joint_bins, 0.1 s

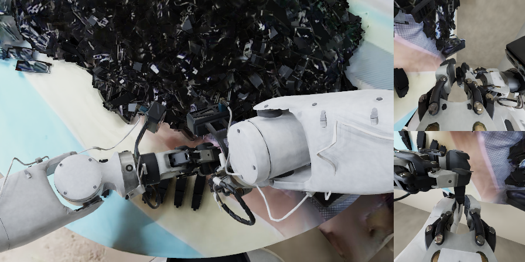R joints 46 -74 -48 -115 81 30 27, 299 -41 154, -6 20 -98, 24 -95 -21, 19. L joints 13 -47 20 -97 -64 -22 -19, 356 -29 144, 11 -97 -21, 6 -20 98, 10. Camera 226 22 863, 24 -3 -97, -13 -99 0

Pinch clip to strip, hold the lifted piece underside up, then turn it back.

128 128 128 128 128 128 128 98 128 128 128 128 128 128 128 0
